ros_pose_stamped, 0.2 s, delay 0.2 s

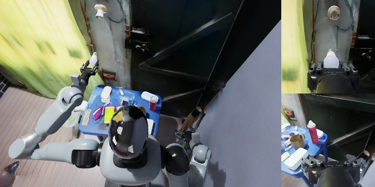R 294 -332 208, 78 20 -60, 24 -97 -1, 101. L 560 277 592, 98 -16 -8, -16 -99 0, 50. Camera -165 -44 1351, 54 2 -84, 4 -100 1
right_pose: {position: {x: 0.2940, y: -0.3324, z: 0.2077}, orientation: {x: -0.888, y: -0.107, z: -0.444, w: 0.056}}
right_gripper: {position: 0.1010}
left_pose: {position: {x: 0.5597, y: 0.2770, z: 0.5922}, orientation: {x: 0.734, y: -0.060, z: 0.675, w: 0.054}}
left_gripper: {position: 0.0495}

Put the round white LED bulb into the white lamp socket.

left_pose: {position: {x: 0.5395, y: 0.2445, z: 0.6815}, orientation: {x: 0.706, y: -0.047, z: 0.705, w: 0.050}}
left_gripper: {position: 0.0076}
